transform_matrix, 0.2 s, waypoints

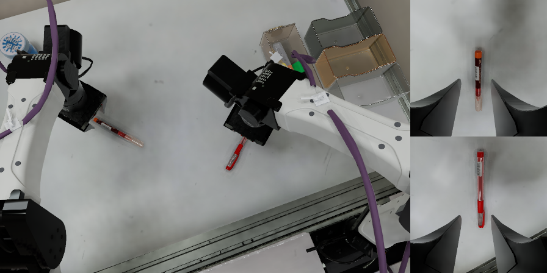R 291 -145 78, 19 -18 -97, -76 -65 -2, 39. L 444 170 57, 17 17 -97, 66 -75 -1, 39. Camera 142 4 753, 24 -9 -97, -34 -94 0
right matrix: 0.628 -0.756 0.186 0.291 -0.734 -0.655 -0.183 -0.145 0.259 -0.021 -0.966 0.078; gripper: 0.039
left matrix: 0.732 0.659 0.172 0.444 0.637 -0.752 0.170 0.170 0.241 -0.015 -0.970 0.057; gripper: 0.039

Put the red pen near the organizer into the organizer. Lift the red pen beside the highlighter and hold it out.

right matrix: 0.637 -0.756 0.153 0.286 -0.724 -0.654 -0.217 -0.149 0.264 0.027 -0.964 0.064; gripper: 0.040
left gripper: 0.038
